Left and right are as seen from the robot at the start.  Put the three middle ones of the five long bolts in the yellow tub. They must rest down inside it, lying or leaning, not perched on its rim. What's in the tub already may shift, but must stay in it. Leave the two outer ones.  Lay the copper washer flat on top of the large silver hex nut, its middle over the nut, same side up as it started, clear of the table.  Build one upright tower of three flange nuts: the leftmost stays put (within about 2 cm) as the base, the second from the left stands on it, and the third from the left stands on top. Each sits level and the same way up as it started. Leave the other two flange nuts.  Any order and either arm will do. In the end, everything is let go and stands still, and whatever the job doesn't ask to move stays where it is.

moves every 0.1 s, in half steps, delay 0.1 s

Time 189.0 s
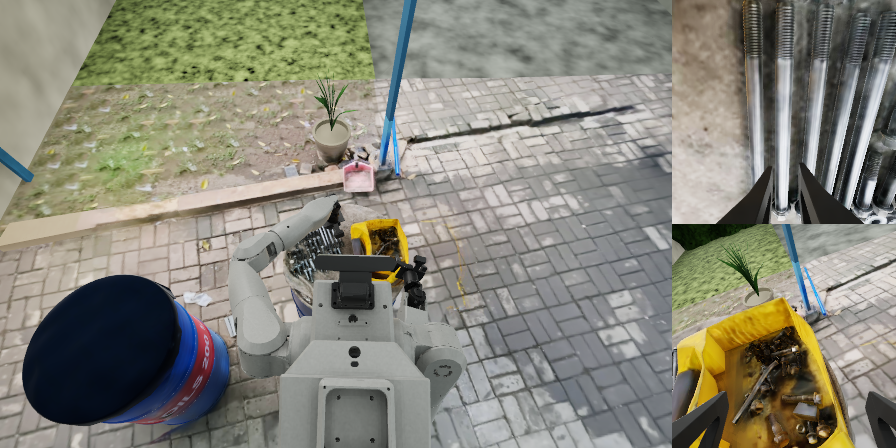C560 R577831398502536593595528487089e549821242 L497863450500600500407500463017e428784370

hold
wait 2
L500504502500502498500
L502510500
L502510500
L502514498
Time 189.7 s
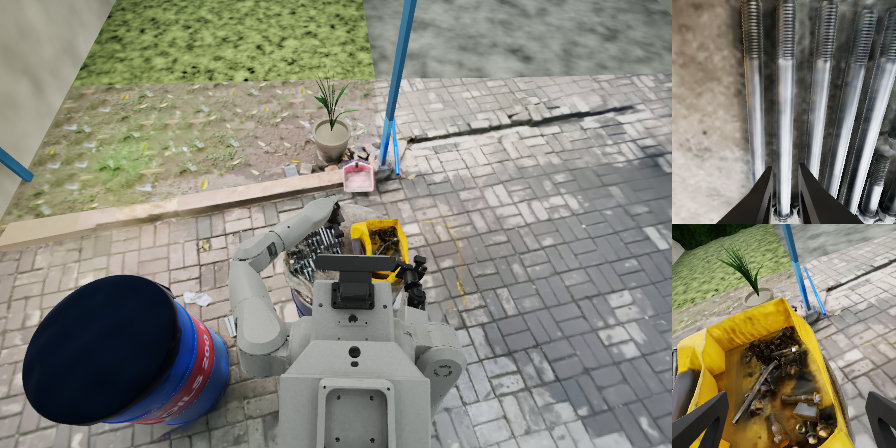C560 R577831398502536593595528487089e549821242 L497865450501600500407501464017e429785370

L502516498
L502514498
L500510496
L502510498
L502510498
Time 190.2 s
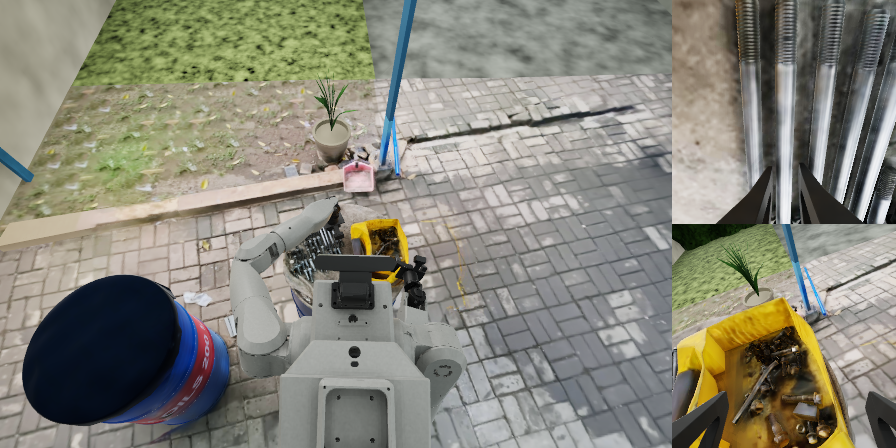C560 R577831398502536593595528487089e549821242 L498867450501600500407501464017e430785370

L500510498
L500510498
L500508498
L500508498
L502508498
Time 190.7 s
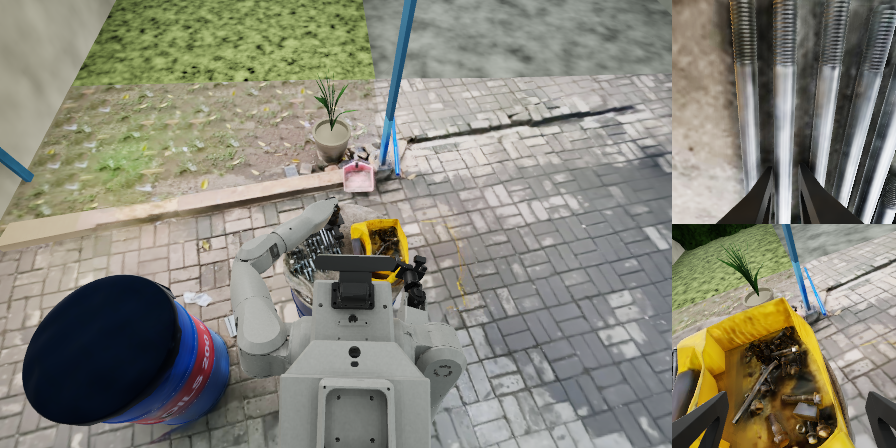C560 R577831398502536593595528487089e549821242 L498869450501600500407501464017e430786370

L502508498
L502508498
L500500500
hold
hold
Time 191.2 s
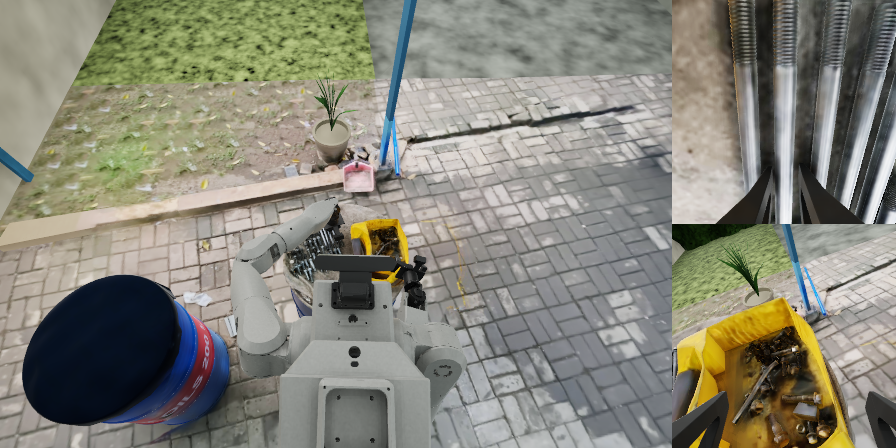C560 R577831398502536593595528487089e549821242 L498870450500600500407500464017e431786370

hold
L500502500500500500483
L500500500500500500483
L494490502500500500491
L488482503500500500491
L488454507500500502491
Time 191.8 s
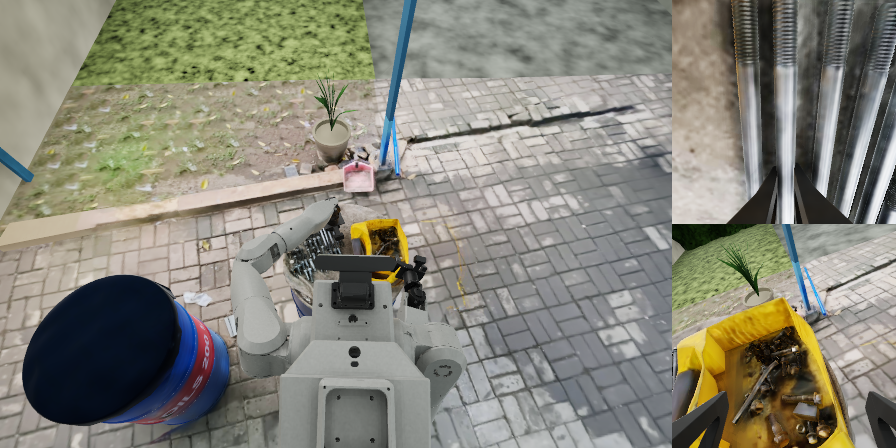C560 R577831398502536593595528487089e549821242 L498869450501600500407501464010e430786370

L491430509
L499440514
L503464516
L498490506
L500500498
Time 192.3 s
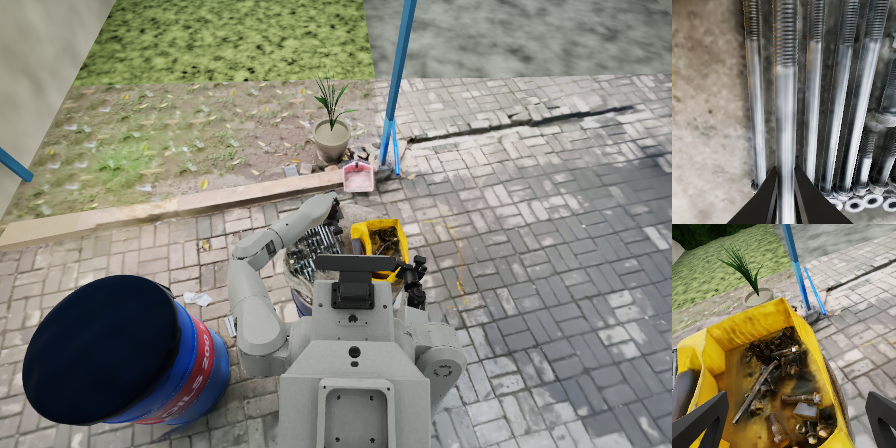C560 R577831398502536593595528487089e549821242 L496860452500600500406500465010e428783371

hold
hold
hold
L498496502
L498496502
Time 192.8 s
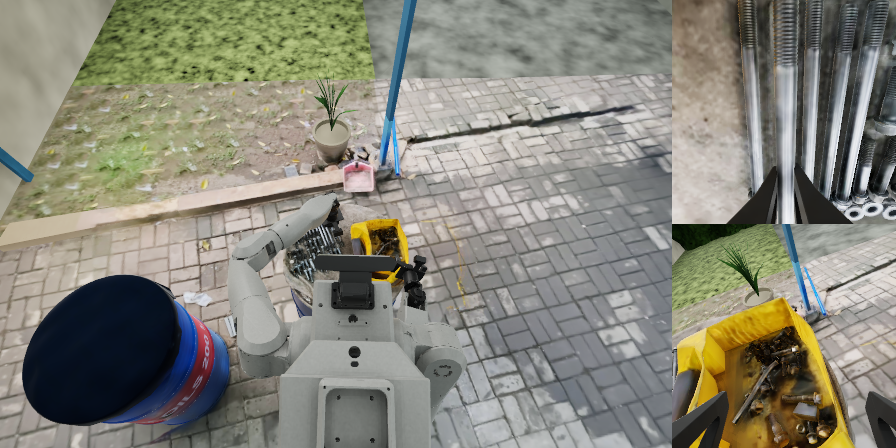C560 R577831398502536593595528487089e549821242 L496861451500600500406500465010e428783371

L512476497
L525454490
L553428485
L567412484502504496491
L575424481502508496491
L577444479502510498491
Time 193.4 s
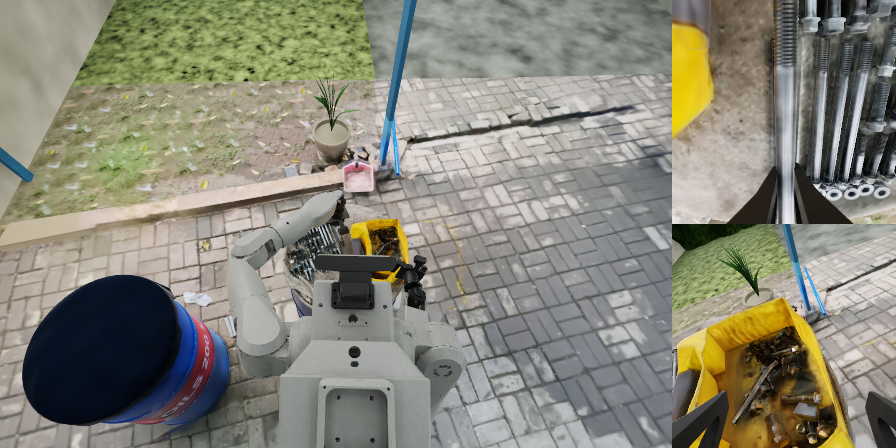C560 R577831398502536593595528487089e549821242 L506847446500600499406499466010e429781373

L569464478502510500491
L573476475500512498491
L574484473500514498491
L574486473500514500491e539484520
L576488471500516500491e541482521
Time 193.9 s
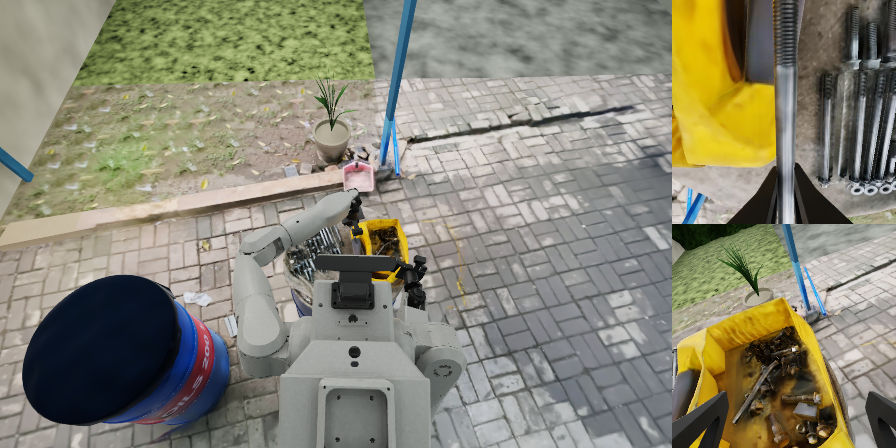C560 R577831398502536593595528487089e549821242 L520842441500600500403500474010e435779376

L579486477502516498491
L579484481502516496491
L577490475500516498491
L576494473500516500491
L574496473502516500491e551484515
